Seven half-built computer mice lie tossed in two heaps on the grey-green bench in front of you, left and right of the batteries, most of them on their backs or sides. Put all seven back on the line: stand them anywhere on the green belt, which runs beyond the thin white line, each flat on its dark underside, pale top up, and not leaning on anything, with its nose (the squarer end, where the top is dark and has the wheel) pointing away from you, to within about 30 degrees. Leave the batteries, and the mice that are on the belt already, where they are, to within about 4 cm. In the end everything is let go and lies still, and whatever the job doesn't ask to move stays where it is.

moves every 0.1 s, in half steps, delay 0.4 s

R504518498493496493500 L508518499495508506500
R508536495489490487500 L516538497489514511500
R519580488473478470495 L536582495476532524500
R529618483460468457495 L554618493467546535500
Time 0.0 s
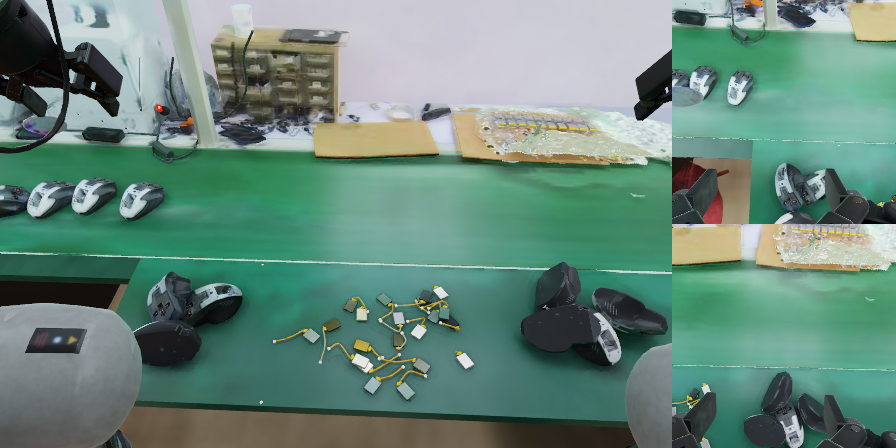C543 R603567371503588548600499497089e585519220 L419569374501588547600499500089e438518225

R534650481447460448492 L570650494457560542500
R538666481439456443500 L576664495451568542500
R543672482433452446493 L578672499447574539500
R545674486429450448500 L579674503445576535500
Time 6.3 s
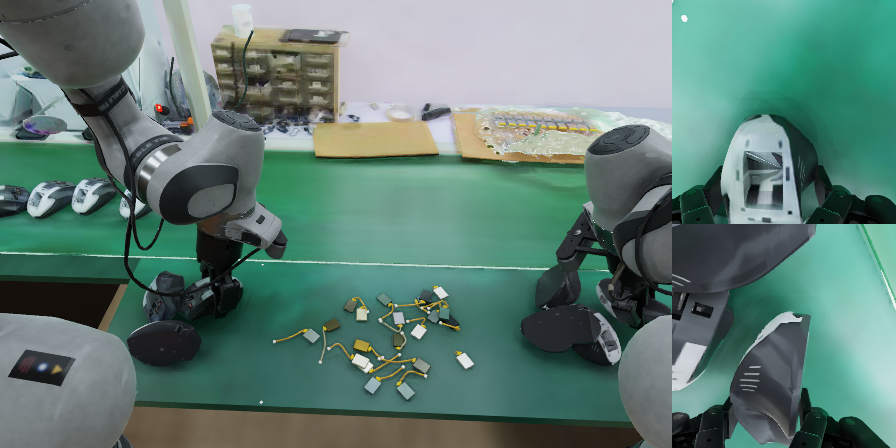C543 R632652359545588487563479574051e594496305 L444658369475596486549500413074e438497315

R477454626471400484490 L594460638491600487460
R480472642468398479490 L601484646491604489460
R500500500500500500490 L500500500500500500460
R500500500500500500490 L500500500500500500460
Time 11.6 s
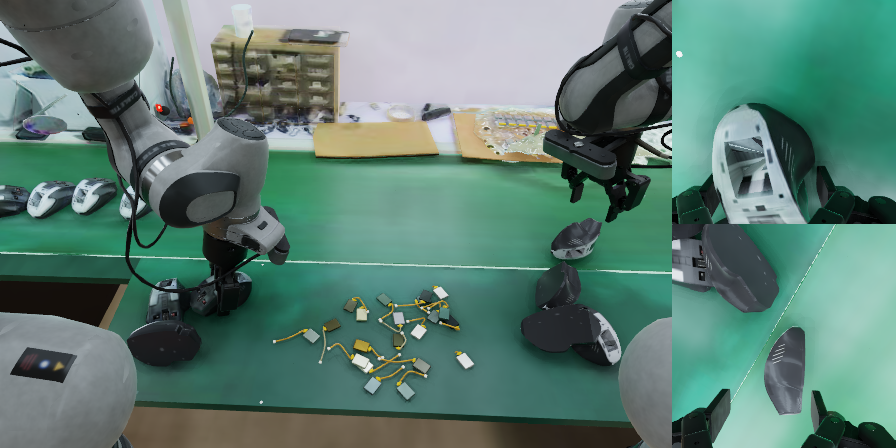C543 R619633401517598495454513588070e592497310 L445664373475596490537500407075e438500322

R488514503498504504500
R488514503498504504500
R488512503498504504500
R488510505 L498488500
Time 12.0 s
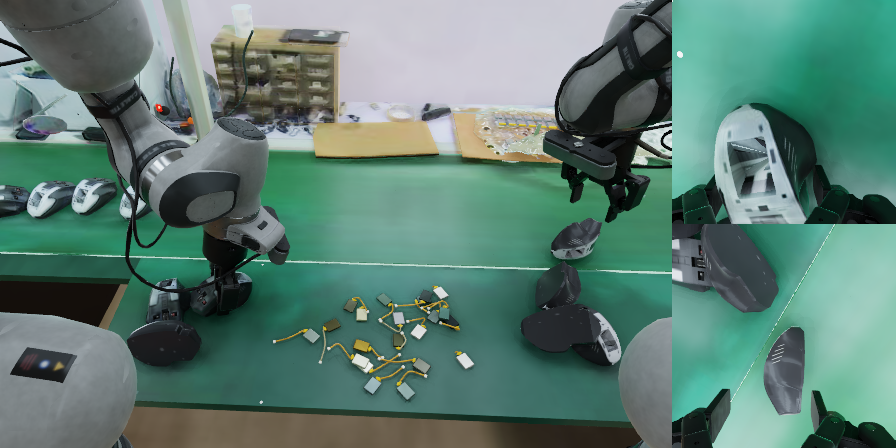C543 R619633401517598495454513588070e592497310 L445664373475596490537500407072e438500322

R493506507 L498472500
R495502506 L498434502
R497502506 L500398504500504500490
R496500504 L512372525498522498490
R496500504 L524362542498540496490
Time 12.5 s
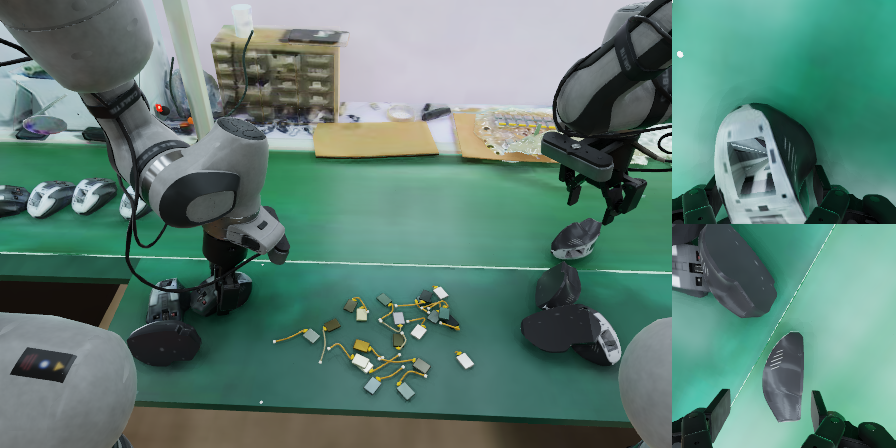C543 R618634401515599494454513588070e592497311 L445664373476596490537500407072e438500322

R496500504 L547378574495566492490
R496500504 L565400601495584488490
R496500504 L581432624493600487490
R496502504 L592458635491608489490
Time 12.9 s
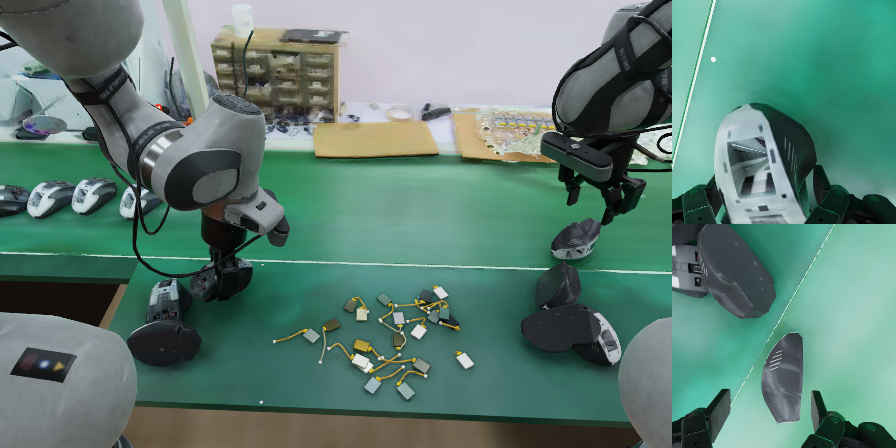C543 R618634401515599494455513588070e592497311 L446654376477597491535500406072e438497315

L597480642491612491490
L603496648491614493490
L606504656496616494490
L606506662497618494490
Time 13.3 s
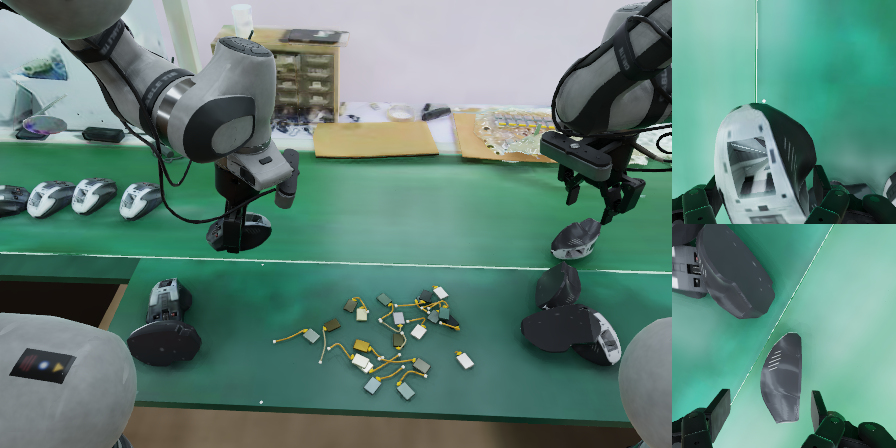C543 R617634401515599494455512588070e592497311 L455640393481598502496501400072e438495309

L605508668502618498490
L601508672506618501490
L599516674510618503490
L601524672512616505490
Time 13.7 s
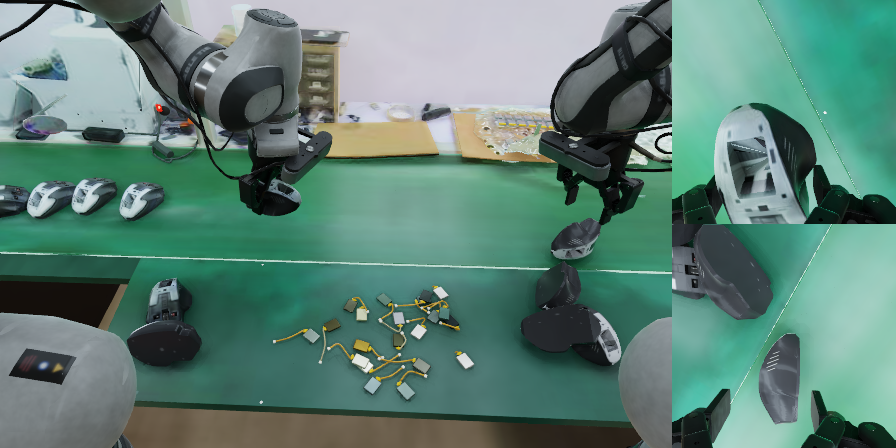C543 R617634401515599494455512588070e592498311 L468637414488599510443501418072e440500320

L592544657513604507490
L585558643513592507490
L563574607508568505490
L547582578506546501490
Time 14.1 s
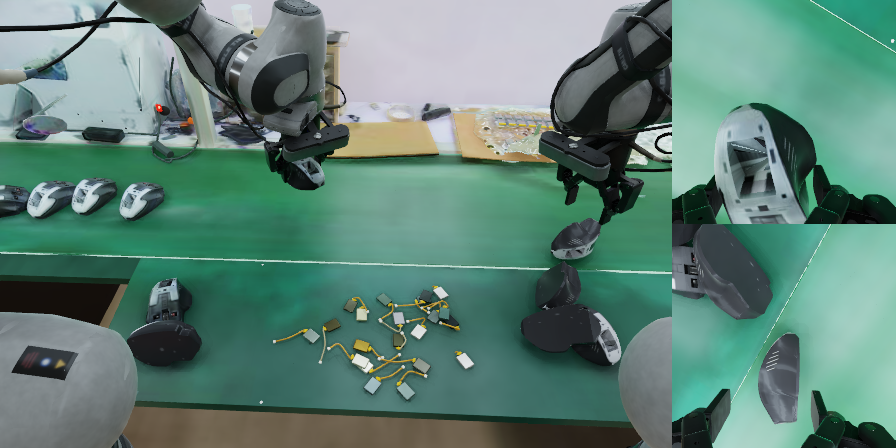C543 R617634402515599494455512588070e592498311 L483637437495598518407503463072e441509335

L528568550504528502490
L521550532502518500490
L514522523502512502490
L512502519502508502490
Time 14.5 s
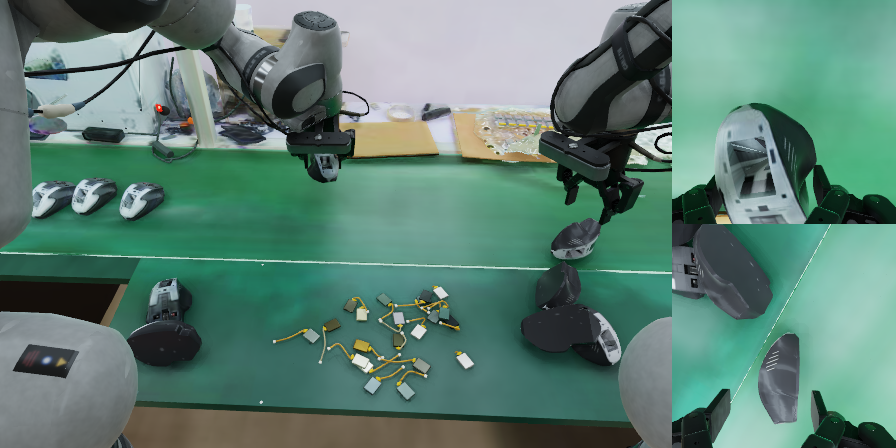C543 R617634402515599494455512588070e592498311 L493646454501597524400500503072e441522349

L510490517504506502490
L507486513502506502490
L507486511502506502490
L505488510502506502490
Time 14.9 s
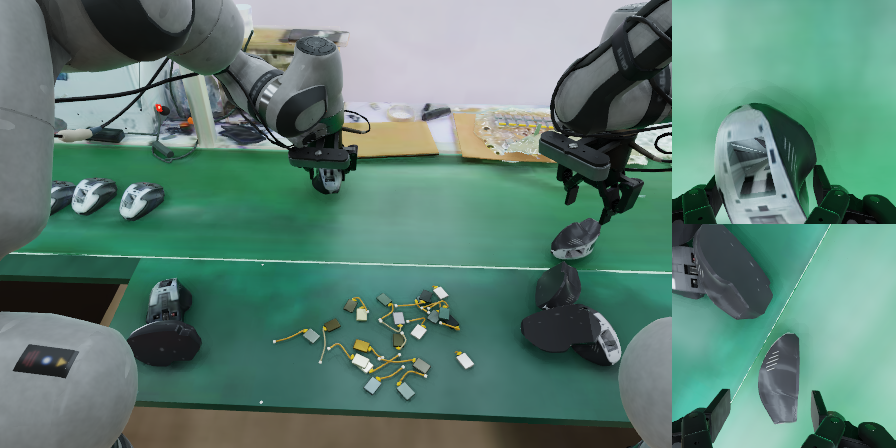C543 R617634402515599494455512588070e592498311 L495656458503597524401501510072e442531355

L505490508502506504490
L505490508502506504490
L505490508502506502490
L505490508502506502490
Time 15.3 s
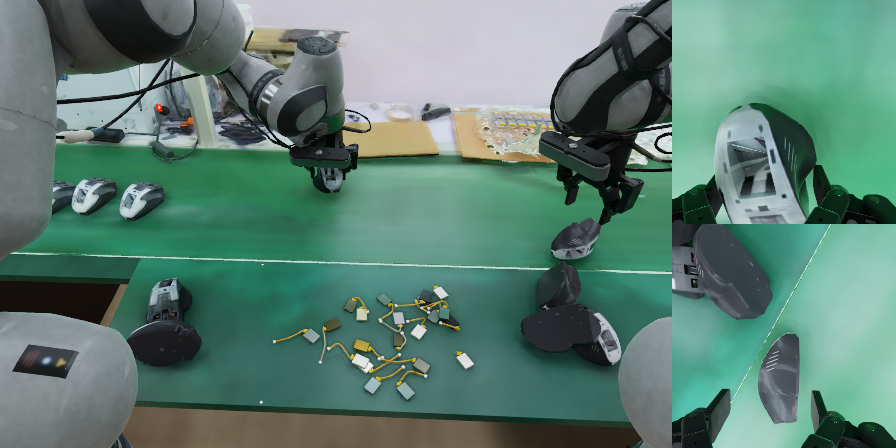C543 R617634402515599494455512588070e592498311 L495656458504597525401501510072e442531355

L505490508502506502490
L505490508502506502490
L505490508502506502490
L505490508502506502490
L503490508
L503492506
L500496502
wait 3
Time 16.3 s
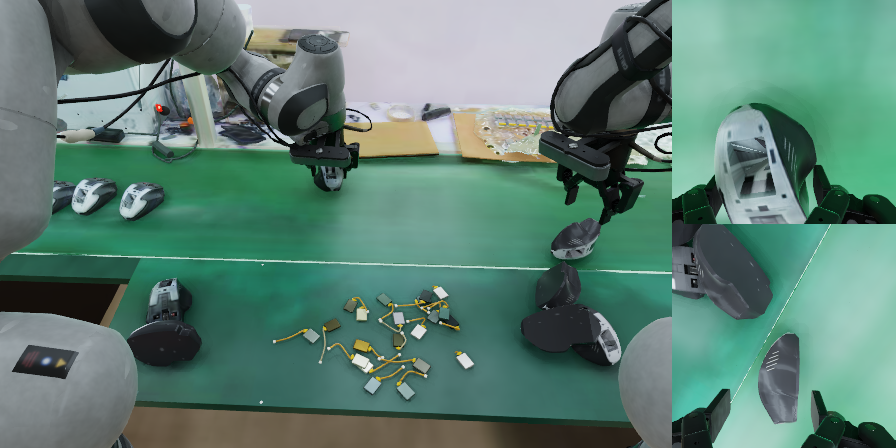C543 R617634402515599494455512588070e592498311 L496655459504597525401501512072e442531355

R504510500498500498500 L500506500
R506520501 L500512500
R512544503496500494500 L500528500
R516564505495500492500 L500540500500500502490
R521576506495500492500 L500544502
R523584510499498494500 L502544504
R523574512 L504534506
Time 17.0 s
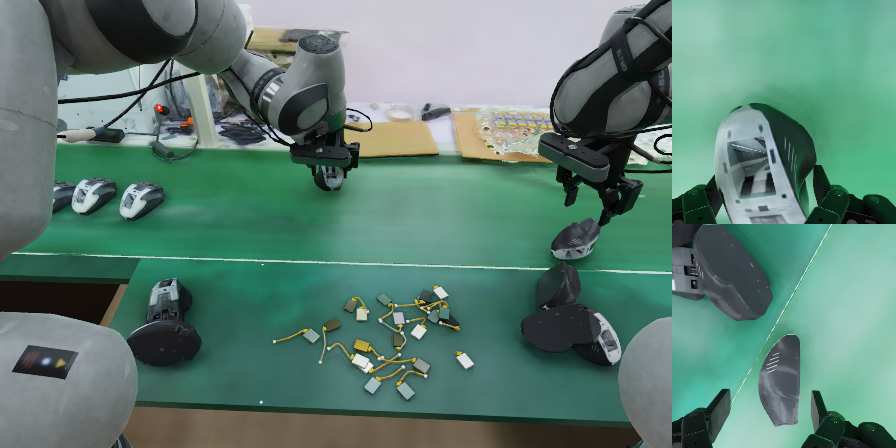C543 R617636401515599493455513589070e592498313 L496655459504597526401500513072e442532355

R523564512504498496500 L503524508
R519544510504498496500 L503512508
R517530513504496496500 L503506508
R513516513504496496500 L503506508500496500518
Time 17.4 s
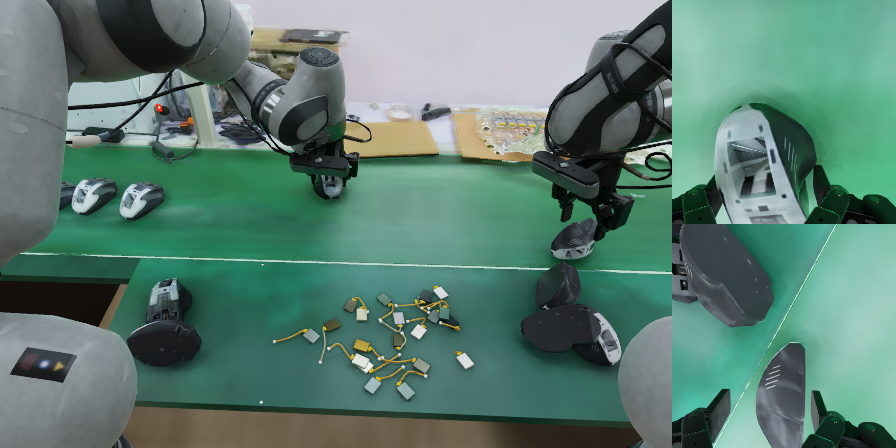C543 R618645400516598489456517588070e594501319 L495661459503597525401499515072e443534356

R513508513506496496500 L503506506500496500518
R511502511506496496460 L500506504500496500518
R511500509506496496460 L500506502500496500512
R511502509506496496460 L498490498
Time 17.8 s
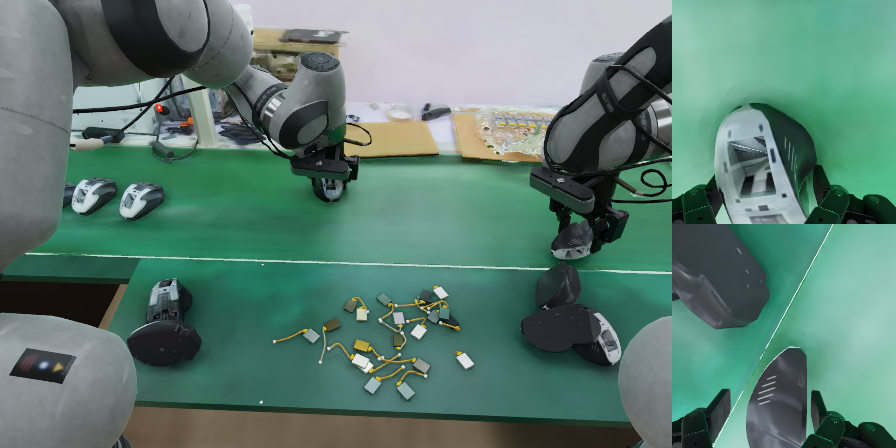C543 R620652400516598488457518588070e596504324 L495662459503597525401499515072e443535357

R511502509506496496460 L497476494
R511502507504496496460 L490448479498488498500
R511502507504498496460 L483420461496478496500
R509502507504498496460 L460408429489452491500
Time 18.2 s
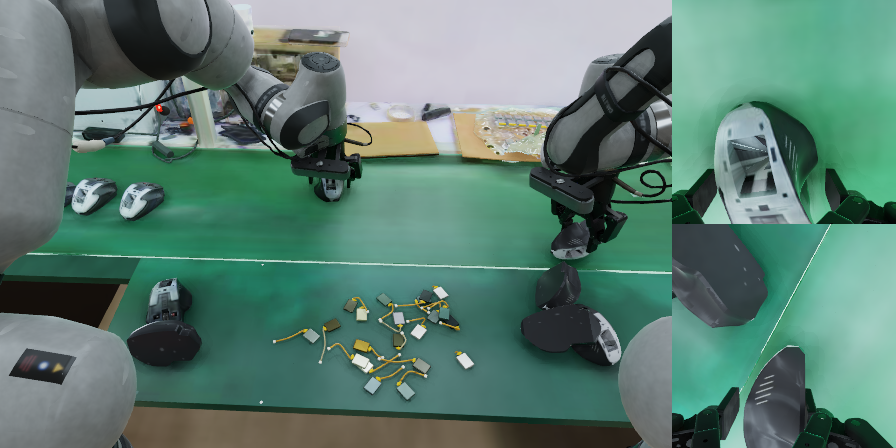C543 R620653400516598488457518588053e596505324 L496663459503597525401499515090e444536357

R509502507504496496490 L437406397481428486500
R511502507504496496490 L413416371477408484500
R511502507504496496490 L401426356472394482500
R511486507504496496490 L397440348473388484500
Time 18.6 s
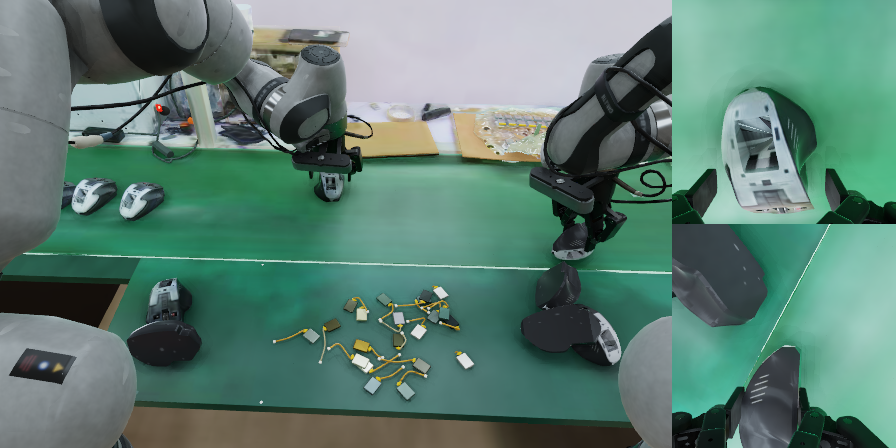C543 R620653400516598489457518588048e596505324 L496658461503596527400501510090e443533356

R509470507504496496490 L394450344473384486500
R511432507504496496490 L396460344473382488500
R512396505504494496490 L396464344473382490500
R542380502501476486490 L398468346473382494500
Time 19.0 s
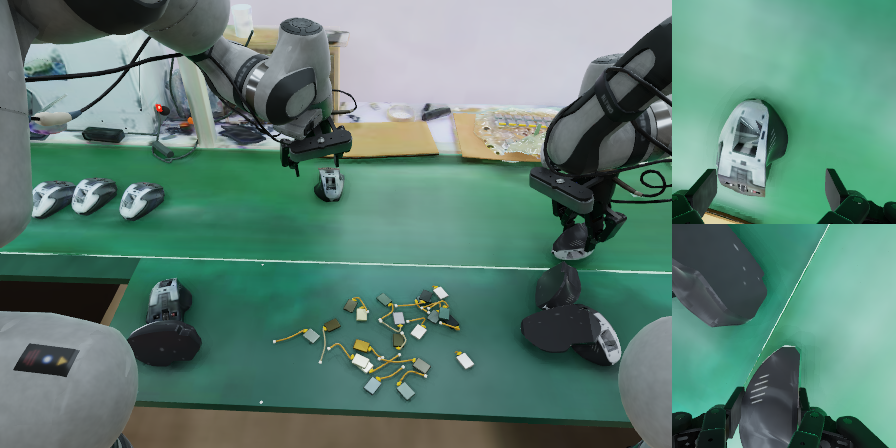C543 R620652400517598489457518588048e596504324 L487647451503598520406510466090e440520347

R570380502496460476490 L401468348476380496500
R617410506489436461490 L405468350476380500500
R655440511481418447490 L407468349476380500500
R680470517471410440490 L409466349476380504500
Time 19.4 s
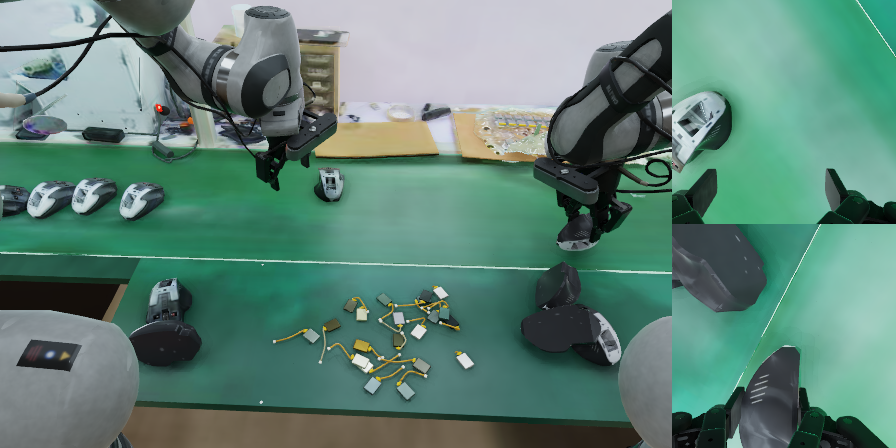C543 R622646403519598491456517588048e596503321 L473642435502599510441509420090e438510336

R687488522462408437490 L411468351478380506500
R687500532452410436490 L413468351479380508500
R686506542446412434490 L415468351479380510500
R670520544444424437490 L417474353479382512500
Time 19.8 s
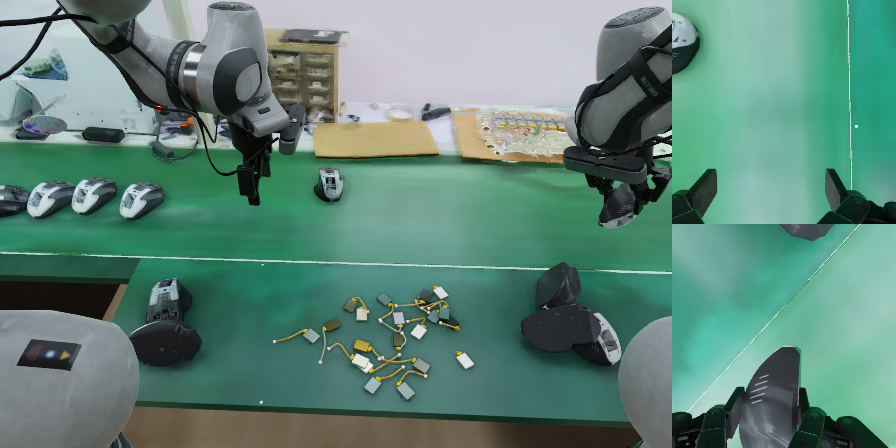C543 R639632405541591496437532570048e595500316 L459639420499600500496500400090e436502326

R656528545445434439490 L417478355481382514500
R612548539456454454490 L419488356481382518500
R571564534467470467490 L421496356482382520500
R535560529480482480490 L430512363482392520500
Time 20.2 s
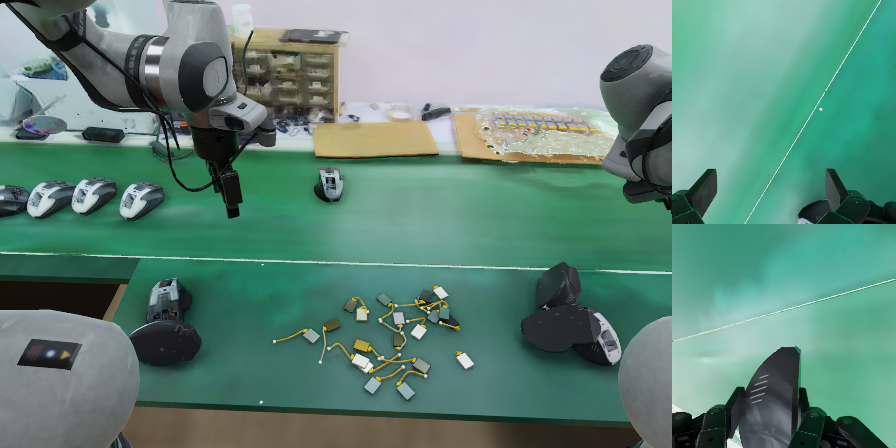C543 R668631407570572502431566529048e599504322 L445635404498600491553493415090e435497316

R516548525489488487490 L439522371484402519500
R508524519495492490490 L457542391487430515500
R507504513497496492490 L472556408491452513500
R507492509499496492490 L488554433495474508500
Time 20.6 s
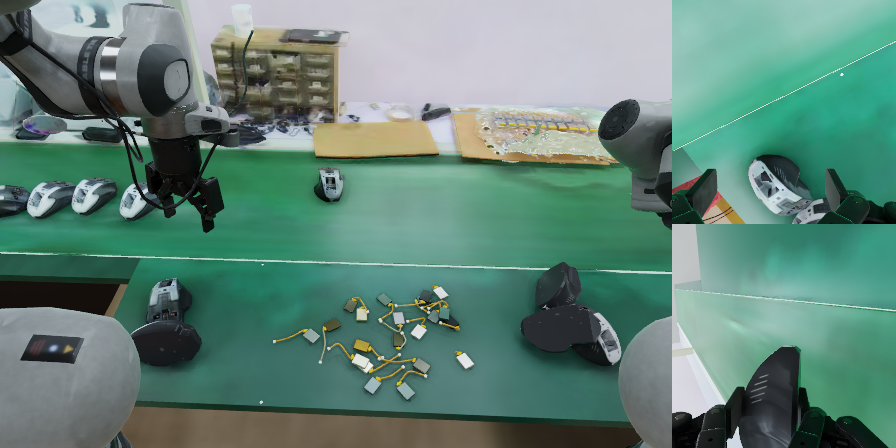C543 R685639410582557506443582500048e603512333 L432635389497598481591495459090e433495308

R505488508499496494490 L498552450498486504500
R503488506499496494490 L501536464498492502500
R502490504499498494490 L500522472
R502490504499498494490 L500512478
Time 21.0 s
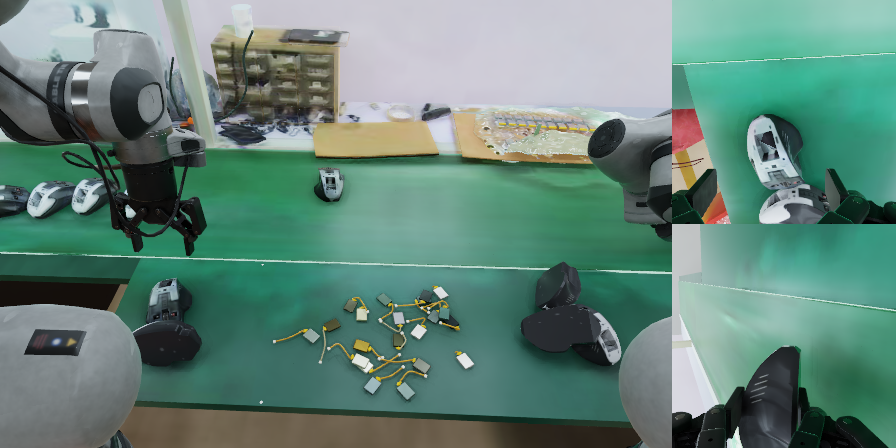C543 R686645411583555507445583496048e604517338 L425640376498597475600501493090e431494306

R502490504499498494490 L498506480
R502492504499498494490 L498506480
R500492504 L498506480
R500494504 L498506480
